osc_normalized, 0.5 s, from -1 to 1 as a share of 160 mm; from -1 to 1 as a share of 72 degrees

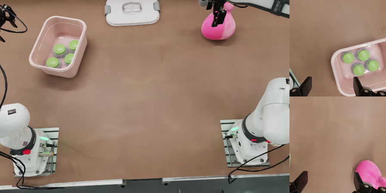R 397 -324 409, 0 0 -100, 100 10 0, 84. L 400 529 362, 0 0 -100, 87 -49 0, 76. Camera -272 -23 1195, 39 -1 -92, -5 -100 -1

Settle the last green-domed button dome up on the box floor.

[0.000, 0.000, 0.000, 0.000, 0.000, 0.000, -1.00, 0.003, -0.003, -0.003, 0.000, 0.000, 0.000, -0.81]
